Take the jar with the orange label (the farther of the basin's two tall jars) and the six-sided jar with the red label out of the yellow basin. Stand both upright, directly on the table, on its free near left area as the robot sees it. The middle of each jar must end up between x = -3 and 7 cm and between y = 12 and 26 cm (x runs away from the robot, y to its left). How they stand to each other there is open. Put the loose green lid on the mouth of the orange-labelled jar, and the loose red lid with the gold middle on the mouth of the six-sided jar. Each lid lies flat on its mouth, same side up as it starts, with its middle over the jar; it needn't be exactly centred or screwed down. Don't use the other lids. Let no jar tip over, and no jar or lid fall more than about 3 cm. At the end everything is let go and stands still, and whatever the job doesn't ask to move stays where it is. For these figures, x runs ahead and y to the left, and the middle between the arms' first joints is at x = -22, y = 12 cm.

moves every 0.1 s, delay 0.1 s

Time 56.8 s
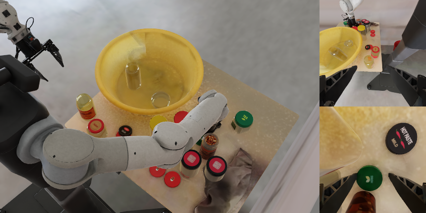C559 R551815397493600502588505548081e510716343 L404749434554574460440500420081e320652421

R504498502
R504498503501500498500
R504499503501499497500
R504499503501499497500
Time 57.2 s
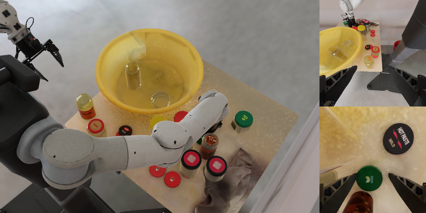C559 R553815398495600503588503548081e510716344 L404749434554574460440500420081e320652421

R503499502
hold
hold
hold
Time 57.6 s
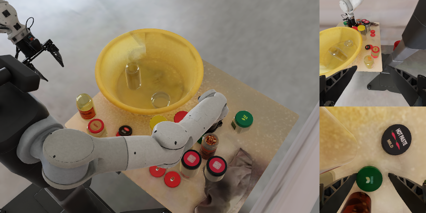C559 R554815399497600504587501549081e510716343 L404749434554574460440500420081e320652421

hold
R501500498498500498500
R501500496497500497500
R499499498498500498460
R500499500499500500460
R500499501500500500460
